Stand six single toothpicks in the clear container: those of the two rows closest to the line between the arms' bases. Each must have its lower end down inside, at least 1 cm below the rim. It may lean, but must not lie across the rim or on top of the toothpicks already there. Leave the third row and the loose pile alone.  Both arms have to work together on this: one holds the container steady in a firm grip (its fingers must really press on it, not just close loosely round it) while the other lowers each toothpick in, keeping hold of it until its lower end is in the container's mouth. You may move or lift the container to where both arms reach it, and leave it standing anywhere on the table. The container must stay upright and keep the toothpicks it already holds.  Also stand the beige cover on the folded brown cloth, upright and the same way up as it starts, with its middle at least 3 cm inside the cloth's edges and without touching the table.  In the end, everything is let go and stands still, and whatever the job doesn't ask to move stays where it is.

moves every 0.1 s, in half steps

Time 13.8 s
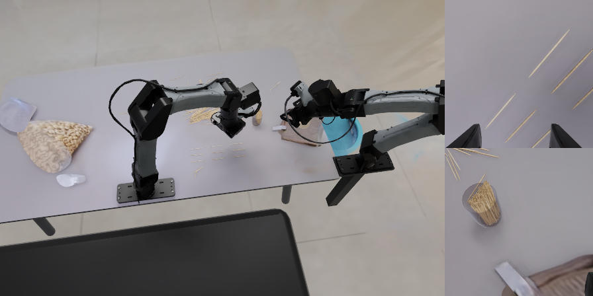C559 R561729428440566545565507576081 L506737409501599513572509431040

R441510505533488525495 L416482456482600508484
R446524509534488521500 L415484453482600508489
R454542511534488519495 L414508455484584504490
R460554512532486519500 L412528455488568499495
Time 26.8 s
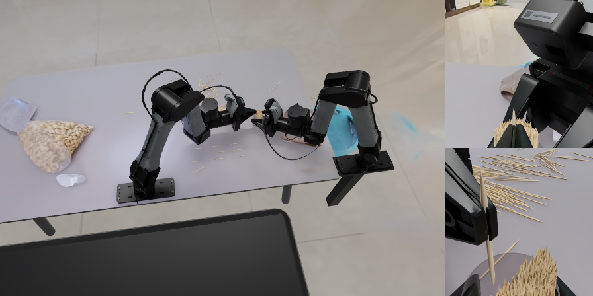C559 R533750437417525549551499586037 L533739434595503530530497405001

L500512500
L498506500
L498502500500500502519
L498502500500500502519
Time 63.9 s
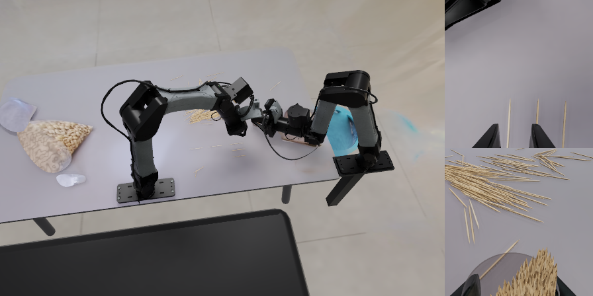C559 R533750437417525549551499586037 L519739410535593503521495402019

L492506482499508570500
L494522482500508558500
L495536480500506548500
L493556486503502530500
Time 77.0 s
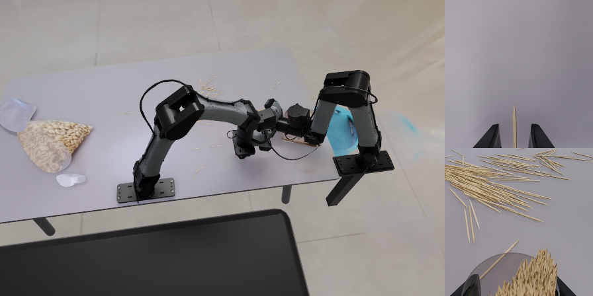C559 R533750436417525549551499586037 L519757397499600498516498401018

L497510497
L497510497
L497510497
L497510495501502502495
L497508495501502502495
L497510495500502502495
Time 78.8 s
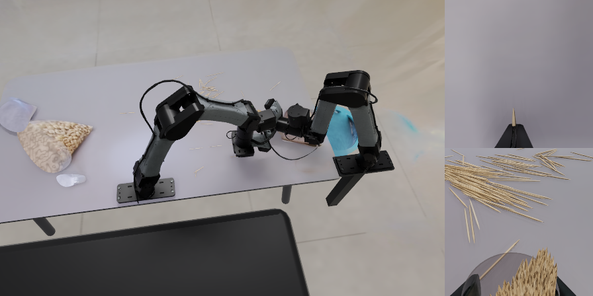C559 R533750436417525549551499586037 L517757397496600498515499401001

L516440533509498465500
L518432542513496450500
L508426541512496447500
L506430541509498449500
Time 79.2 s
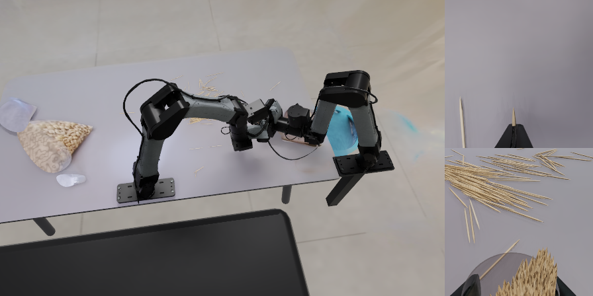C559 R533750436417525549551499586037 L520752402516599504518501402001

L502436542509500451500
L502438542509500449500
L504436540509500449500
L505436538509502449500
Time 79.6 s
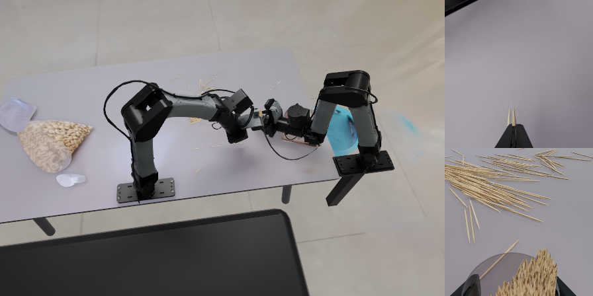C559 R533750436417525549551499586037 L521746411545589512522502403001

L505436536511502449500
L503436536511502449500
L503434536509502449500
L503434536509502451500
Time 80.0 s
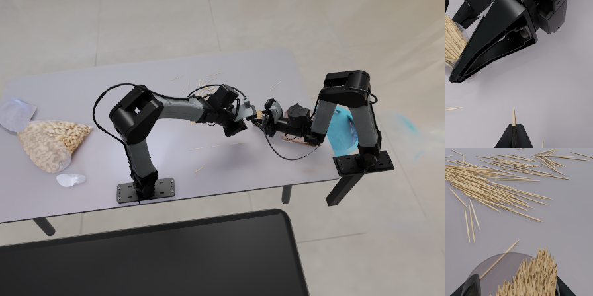C559 R533750436417525549551499586037 L522741418567572519525502403001

L501436535509502451500
L502436532509502449500
L502438532507500448500
L502444525507500450500
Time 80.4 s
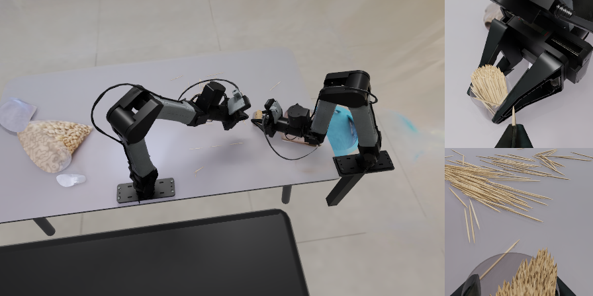C559 R533750436417525549551499586037 L524735425582552525527504404001

L502452523504500452500
L506470526499500454500
L509480531497500456500
L518494525496500458500
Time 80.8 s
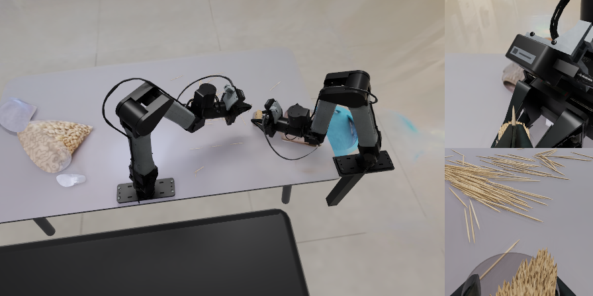C559 R533750436417526549550499586037 L527727432594518529529504404001

L528504520496500458500
L529520514492500473500
L528530513489500487500
L524502510494500492500
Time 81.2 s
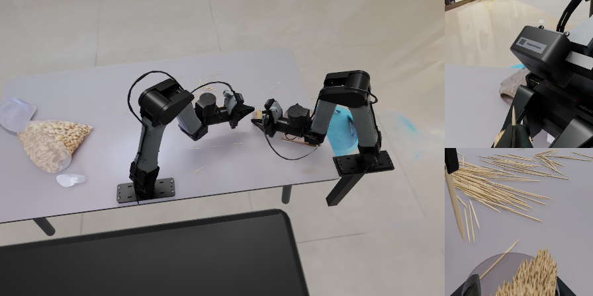C559 R533750436417525549550499586037 L531734433595508529529497404001

L519478513502500492500
L513468514504498493500
L511470513506498493500
L509470513506498493500
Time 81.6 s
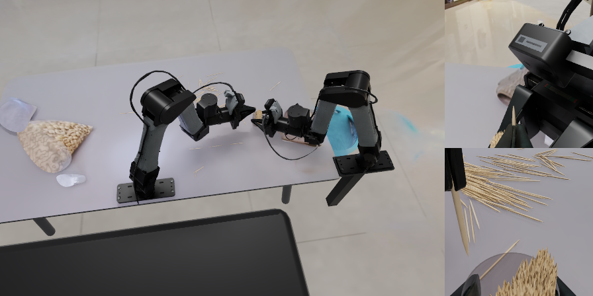C559 R533750436417526549550499586037 L532734433595507529529495404001

L509470513506498493500
L508476510505498495500
L505482505
L501488502
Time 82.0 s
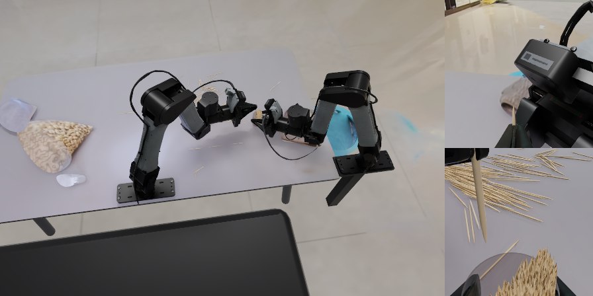C559 R533750436417526549550499586037 L533732434595505530530496405001

L500490500
L500492500
L500492500
L500492500
L500492500
L500492500
L500492500
L500492500
L500494500
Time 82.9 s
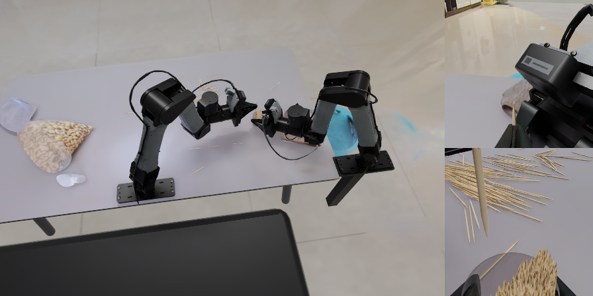C559 R533750436417526549550499586037 L533731435595504530530497405001

hold
hold
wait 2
L500512500
L500524498
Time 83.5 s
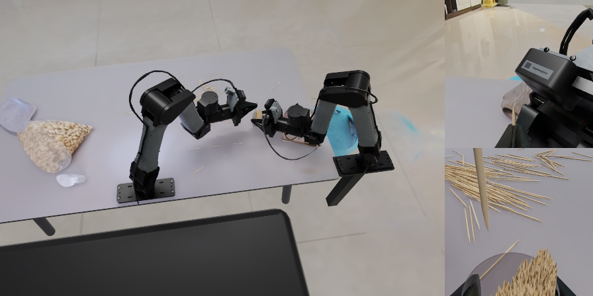C559 R533750436417526549550499586037 L533729435595503530530498405001

L500540498
L500562498495500505500
L500574498492500508500
L499570498492500506500
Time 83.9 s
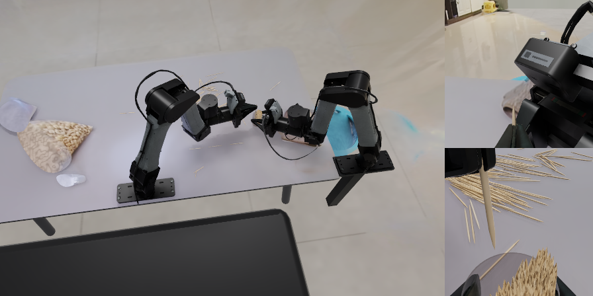C559 R533750436417526549550499586037 L533733435595501530530499405001

L499560498492500506500
L499556498492500506500
L500544498495500505500
L500538500495500505500
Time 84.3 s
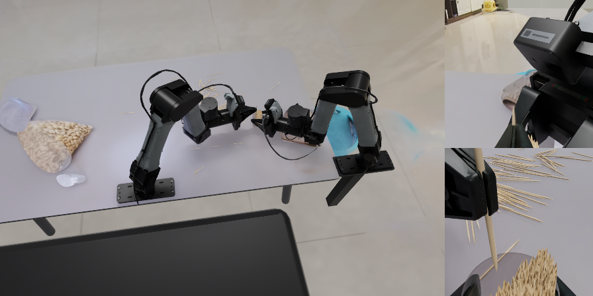C559 R533750436417526549550499586037 L533736435595501530530499405001

L498534500494500507519
L499534498495500505519
L499534498495500505510
L499534498492500506500
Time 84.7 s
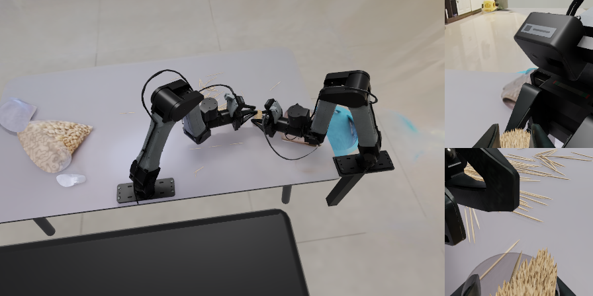C559 R533750436417526549550499586037 L533737435595502530530498405019

L499528498495500505500
L499516498
L499514498
L499508498
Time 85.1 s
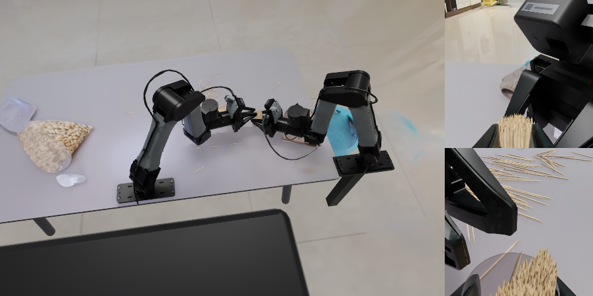C559 R533750436417526549550499586037 L533740434595503530530497405019

hold
hold
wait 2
R500500500500500500514 L479488493500500502500
R500500500500500500510 L460472488
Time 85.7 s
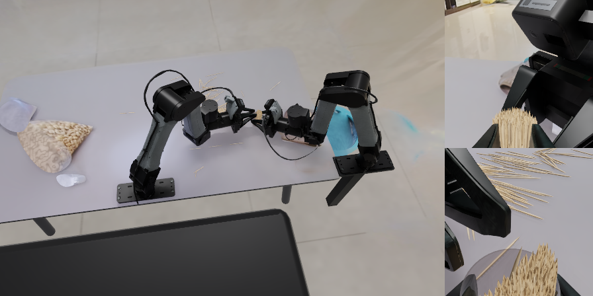C559 R533751436417527549550499586044 L532741433595506530530496405019

R500498502501500502525 L456462487496500515500
R495484503502500507518 L462448494495500528500
R495484503502500507516 L466438497500502531500
R495484503503500505507 L468436498505504530500
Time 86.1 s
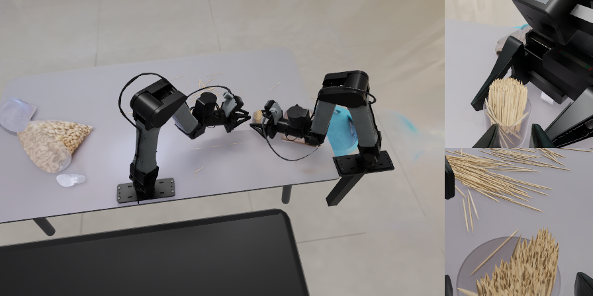C559 R534752436417528549550499586070 L525740430592529528532490406019

R507472496 L469440500506504533500
R519458488 L476434506507504531500
R532424481 L480422513511504530500
R534398480502500507500 L479422517511502530500
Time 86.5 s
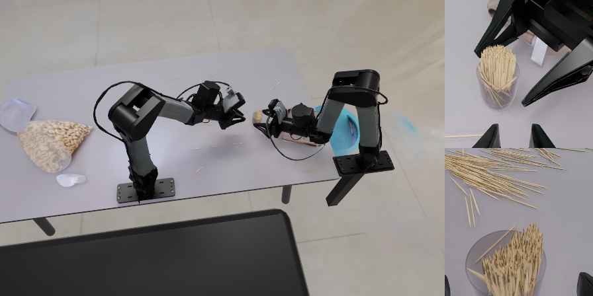C559 R538747434418530549550498586072 L520737426582553521531488406019

R527374482504502509500 L486434521516502517500
R520368485504500509500 L494444523520502503500
R518372488504502509500 L495462519515500498500
R515378491504502509500 L495468513511500497500
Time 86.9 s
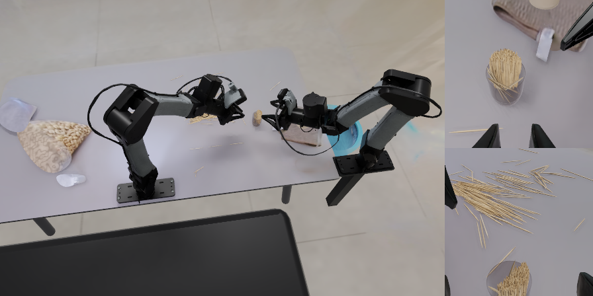C559 R543731431418531548550498587072 L519734428579557522531493405019

R501410496505502512500 L497466514509500496500
R489430501507502514500 L497466514509500496500
R489462501504502509500 L497470512507500496500
R491468502502502507500 L498478508505500497500
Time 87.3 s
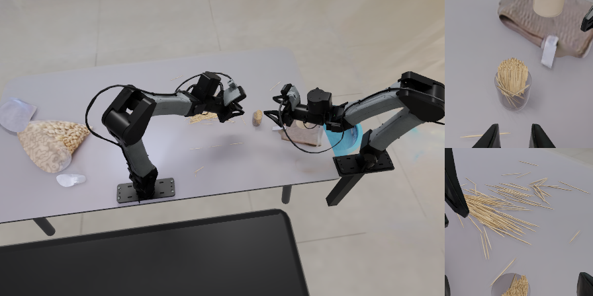C559 R544725431417529548550498587072 L519730429580556524531496405019

R491470504502502507500 L500490502
R491468504502502507500
R493470502502502507500
R496480501
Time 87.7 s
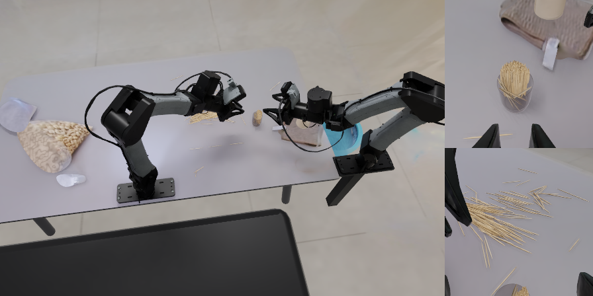C559 R543722431417527549550498586072 L519730429580555524531497405019

R498492501
hold
hold
hold
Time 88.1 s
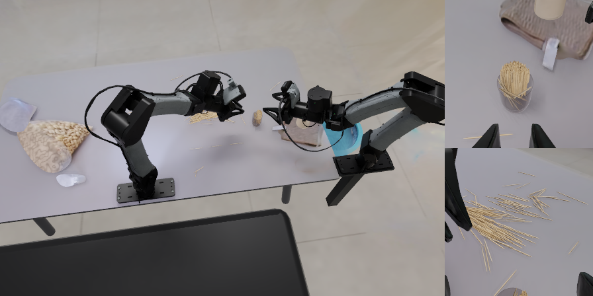C559 R543721431417526549551499586072 L519730429580556524531497405019

hold
hold
hold
hold
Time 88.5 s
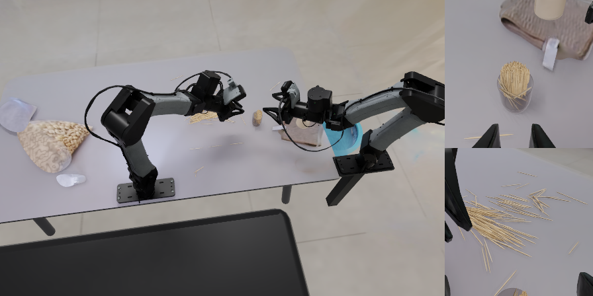C559 R543721431417526549551499586072 L519730430580555524531497405019

hold
hold
hold
hold
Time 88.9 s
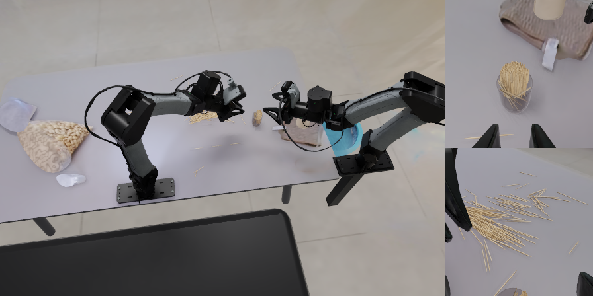C559 R543721431417526549551499586072 L519730429580555524531497405019

hold
hold
hold
hold
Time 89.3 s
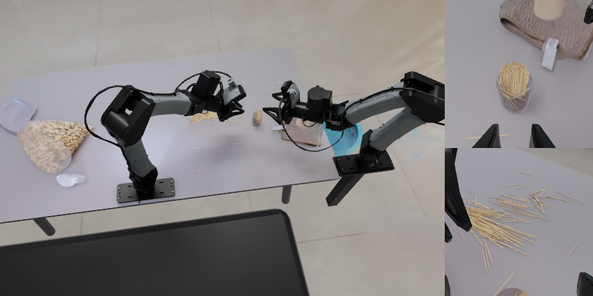C559 R543721431417526549551499586072 L519730429580555524531497405019

done
